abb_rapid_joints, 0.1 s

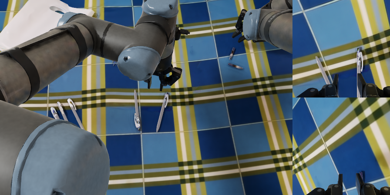R joints -95 -124 -95 -38 118 26, 688 -375 51, 23 44 -87, -41 -76 -50, 24. L joints -115 -116 -95 -60 90 -6, 505 -79 73, 0 0 -100, -34 -94 0, 33. Camera 2 -2 844, 51 -5 -86, -9 -100 1
T_ROB_R: MoveAbsJ [-94.8,-123.6,-95.3,-38.4,117.5,26.2], vmax, fine, tool0;
T_ROB_R: g_MoveTo 24.2;
T_ROB_L: MoveAbsJ [-114.8,-115.8,-95.1,-59.6,90.0,-5.6], vmax, fine, tool0;
T_ROB_L: g_MoveTo 32.6;

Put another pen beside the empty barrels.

T_ROB_L: MoveAbsJ [-119.0,-109.6,-104.0,-56.8,89.9,-10.7], vmax, fine, tool0;
T_ROB_L: g_MoveTo 32.0;
